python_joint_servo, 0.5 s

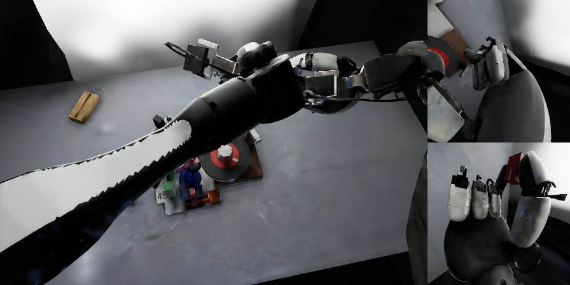R joints -20 -65 98 21 -49 52, 584 -203 173, 86 51 -4, -1 10 99, 18, tips 44 95 67, 45 51 72, 27 74 4, 40 74 -9, 51 73 -27. L joints 2 -114 94 -139 -60 -127, 505 -43 182, -29 17 -94, 81 -48 -34, 34, tips 35 -103 71, 35 -43 72, 12 -75 5, 24 -77 -10, 38 -77 -26. Camera 224 18 640, 42 -7 -90, -16 -99 0
right.servo_j([-0.357, -1.138, 1.717, 0.361, -0.847, 0.914])
right.gripper.move(0.018)
right.move_thumb(0.044, 0.095, 0.067)
right.move_index(0.045, 0.051, 0.072)
right.move_middle(0.027, 0.074, 0.004)
right.move_ring(0.040, 0.074, -0.009)
right.move_little(0.051, 0.073, -0.027)
left.servo_j([0.040, -1.982, 1.649, -2.420, -1.042, -2.212])
left.gripper.move(0.034)
left.move_thumb(0.035, -0.103, 0.071)
left.move_index(0.035, -0.043, 0.072)
left.move_middle(0.012, -0.075, 0.005)
left.move_ring(0.024, -0.077, -0.010)
left.move_little(0.038, -0.077, -0.026)

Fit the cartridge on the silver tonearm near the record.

right.servo_j([-0.460, -1.071, 1.638, 0.756, -0.885, 0.949])
right.gripper.move(0.000)
left.servo_j([0.040, -1.980, 1.649, -2.419, -1.043, -2.213])
left.gripper.move(0.040)
left.move_thumb(0.035, -0.102, 0.070)
